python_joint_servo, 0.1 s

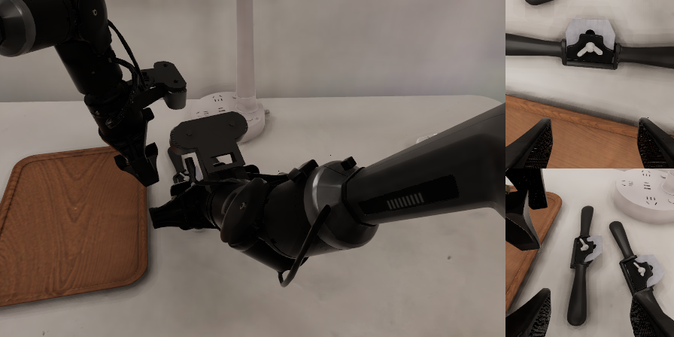R joints 41 114 -64 61 -26 -44, 405 32 91, 79 30 -54, 36 -93 0, 56. L joints -17 133 -113 -5 66 52, 482 134 74, 13 -17 -98, -91 -41 -5, 58. Camera -5 -20 468, 77 -1 -64, -1 -100 0
right.servo_j([0.716, 1.998, -1.113, 1.065, -0.447, -0.774])
right.gripper.move(0.056)
left.servo_j([-0.293, 2.318, -1.979, -0.092, 1.146, 0.901])
left.gripper.move(0.058)

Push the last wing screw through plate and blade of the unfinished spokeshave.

right.servo_j([0.712, 1.992, -1.111, 1.060, -0.441, -0.768])
right.gripper.move(0.057)
left.servo_j([-0.288, 2.309, -1.980, -0.103, 1.138, 0.911])
